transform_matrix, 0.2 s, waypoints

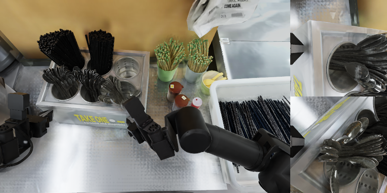R 384 111 182, 52 45 -73, 63 -77 -2, 0. L 412 414 181, 67 -12 -73, -17 -99 0, 0. Camera 155 62 864, 43 -1 -90, -1 -100 0
right matrix: 0.570 0.632 0.525 0.384 0.449 -0.774 0.445 0.111 0.688 -0.018 -0.725 0.182; gripper: 0.000
left matrix: 0.721 -0.167 0.673 0.412 -0.121 -0.986 -0.115 0.414 0.683 0.002 -0.731 0.181; gripper: 0.000

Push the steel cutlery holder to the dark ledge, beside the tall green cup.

right matrix: 0.574 0.592 0.566 0.417 0.421 -0.806 0.416 0.099 0.703 -0.001 -0.712 0.186
left matrix: 0.706 -0.183 0.684 0.428 -0.132 -0.983 -0.127 0.408 0.696 0.000 -0.718 0.186
